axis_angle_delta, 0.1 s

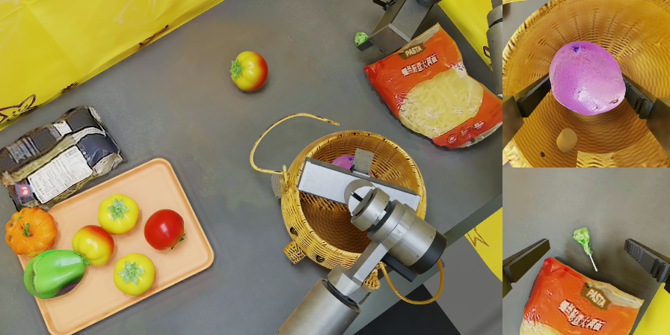R 597 -347 69, 28 11 -95, 38 -92 1, 86. L 391 -120 124, 24 -26 -94, -79 -61 -3, 68. Camera 287 146 1116, 21 -14 -97, -57 -82 0

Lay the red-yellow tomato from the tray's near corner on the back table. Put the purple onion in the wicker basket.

right position: 0.0 0.0 0.0; gripper: 8.7
left position: 0.2 0.1 -1.0; rotation: 0.89 -0.41 -0.19 0.3; gripper: 6.5
